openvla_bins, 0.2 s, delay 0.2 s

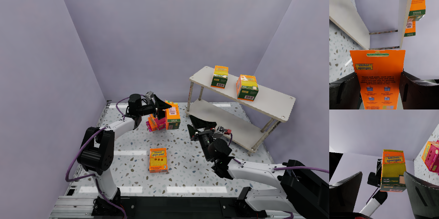R 132 63 688, -20 -80 56, 0 57 82, 87. L 25 3 764, 93 -22 29, 10 -61 -78, 65. Camera 809, -2 -70 -72

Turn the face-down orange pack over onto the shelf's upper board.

128 128 128 128 128 128 254 128 127 128 128 128 128 177
